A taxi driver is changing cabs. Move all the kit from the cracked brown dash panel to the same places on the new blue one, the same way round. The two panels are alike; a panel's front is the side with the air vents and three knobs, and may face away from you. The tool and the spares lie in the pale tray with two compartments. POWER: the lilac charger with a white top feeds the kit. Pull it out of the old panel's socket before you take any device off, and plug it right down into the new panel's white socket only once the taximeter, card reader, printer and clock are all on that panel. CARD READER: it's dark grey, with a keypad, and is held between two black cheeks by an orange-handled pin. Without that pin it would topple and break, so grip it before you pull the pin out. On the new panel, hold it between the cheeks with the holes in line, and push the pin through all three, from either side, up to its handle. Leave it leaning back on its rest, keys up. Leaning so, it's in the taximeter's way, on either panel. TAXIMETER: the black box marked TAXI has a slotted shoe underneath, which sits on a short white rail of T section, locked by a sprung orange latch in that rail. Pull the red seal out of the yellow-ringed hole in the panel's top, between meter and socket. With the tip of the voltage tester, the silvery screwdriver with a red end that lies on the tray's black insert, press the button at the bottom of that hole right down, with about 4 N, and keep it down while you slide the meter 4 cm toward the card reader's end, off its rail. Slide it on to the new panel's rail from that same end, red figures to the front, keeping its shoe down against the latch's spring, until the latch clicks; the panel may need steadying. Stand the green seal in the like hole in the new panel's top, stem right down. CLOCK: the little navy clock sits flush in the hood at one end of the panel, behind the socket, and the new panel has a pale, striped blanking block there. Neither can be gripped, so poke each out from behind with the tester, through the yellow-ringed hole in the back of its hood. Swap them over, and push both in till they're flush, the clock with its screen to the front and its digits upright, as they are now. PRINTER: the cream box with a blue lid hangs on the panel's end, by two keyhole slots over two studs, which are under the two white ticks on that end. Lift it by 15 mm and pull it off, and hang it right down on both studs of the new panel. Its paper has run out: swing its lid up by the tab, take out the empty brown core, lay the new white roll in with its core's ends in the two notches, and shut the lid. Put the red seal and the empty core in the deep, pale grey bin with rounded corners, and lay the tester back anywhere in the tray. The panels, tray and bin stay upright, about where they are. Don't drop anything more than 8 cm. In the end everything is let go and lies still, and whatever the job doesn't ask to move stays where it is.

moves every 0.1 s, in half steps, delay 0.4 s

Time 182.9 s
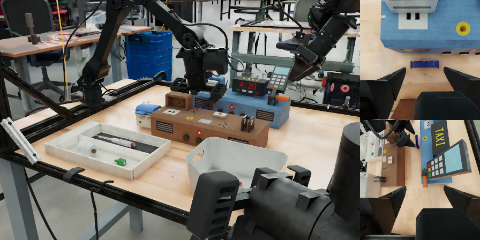C523 R582571491446584508553526581079 L516601512518594530585500448079

L500470500
L500468500
L500470500
L500474500
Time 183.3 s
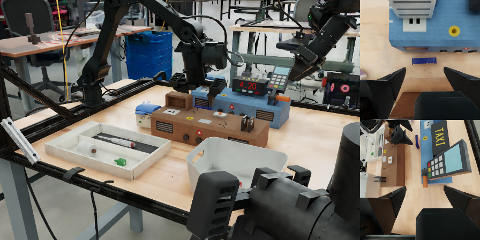C523 R582571491446584508553526581079 L515596510518594530585500448079

L500474500
L500472500
L499470503
L498468501
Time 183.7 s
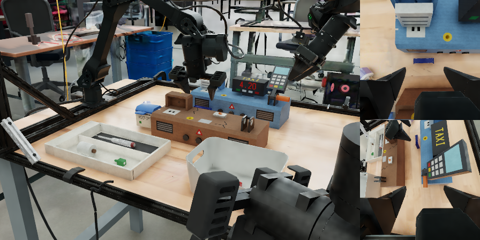C523 R582571491446584508553526581079 L515590510518594530585500448079

L498474501
L500486500
L500496500
hold
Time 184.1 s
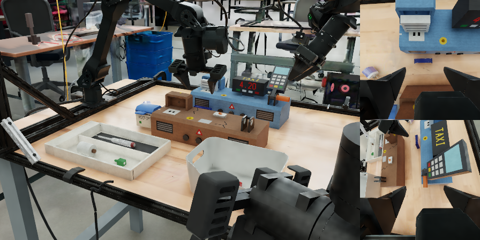C523 R582571491446584508553526581079 L515584510518594530585500448079

hold
L511496524505502496500
L532488578517504487500
L542480623526506484500
